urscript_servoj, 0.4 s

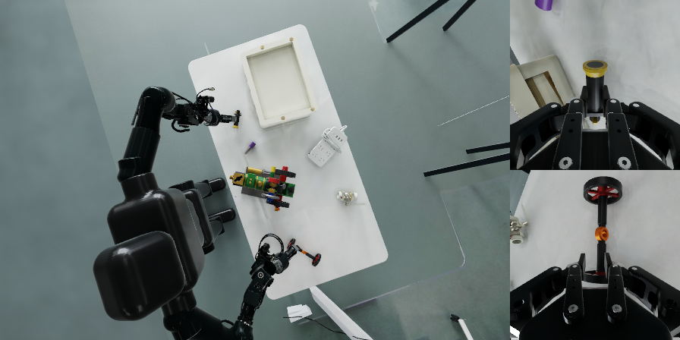R joints 29 -37 25 93 131 26 37, 409 -265 63, 64 0 -77, -63 -57 -53, 30. L joints -41 47 30 -74 -1 10 -35, 340 390 28, 70 -16 -70, -61 37 -70, 20. Camera 334 84 1414, 1 4 -100, 95 -32 0
servoj([0.5092, -0.6380, 0.4414, 1.6193, 2.2788, 0.4542, 0.6399]) # right
rq_move(167) # right
servoj([-0.7161, 0.8285, 0.5232, -1.2927, -0.0249, 0.1768, -0.6164]) # left
rq_move(196) # left

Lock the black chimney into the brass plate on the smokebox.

servoj([-0.6484, 0.8116, 0.4516, -1.2307, 0.0209, 0.1403, -0.6279]) # left
rq_move(255) # left
